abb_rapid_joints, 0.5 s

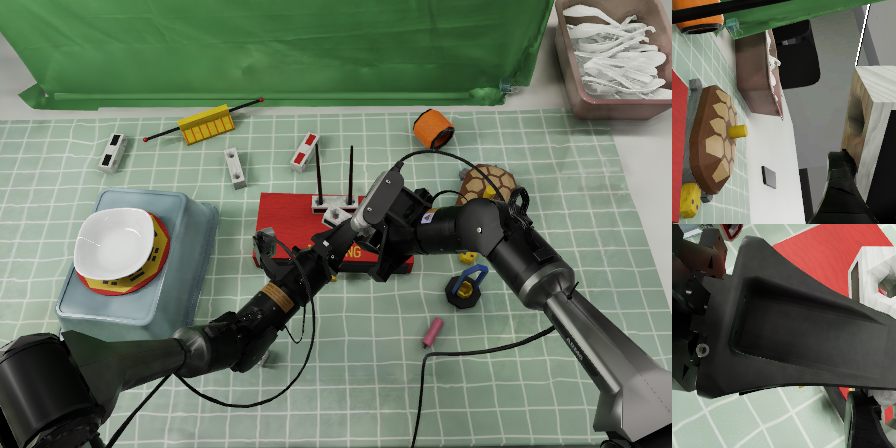R joints 23 87 -66 36 45 -58, 318 -61 194, 30 57 -77, 88 -47 -1, 24. L joints -50 100 -38 -12 -56 -76, 328 -31 191, 77 -63 -4, -8 -15 99, 26. Camera 6 -30 848, 45 2 -89, 2 -100 -2
T_ROB_R: MoveAbsJ [23.2,87.4,-65.7,36.0,45.2,-58.0], vmax, fine, tool0;
T_ROB_R: g_MoveTo 24.0;
T_ROB_L: MoveAbsJ [-49.9,99.6,-38.3,-11.7,-55.9,-75.8], vmax, fine, tool0;
T_ROB_L: g_MoveTo 25.8;

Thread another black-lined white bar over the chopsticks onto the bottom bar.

T_ROB_R: MoveAbsJ [23.2,87.4,-65.8,36.0,45.0,-58.1], vmax, fine, tool0;
T_ROB_R: g_MoveTo 51.6;
T_ROB_L: MoveAbsJ [-49.9,99.5,-38.3,-11.8,-55.7,-75.0], vmax, fine, tool0;
T_ROB_L: g_MoveTo 0.0;
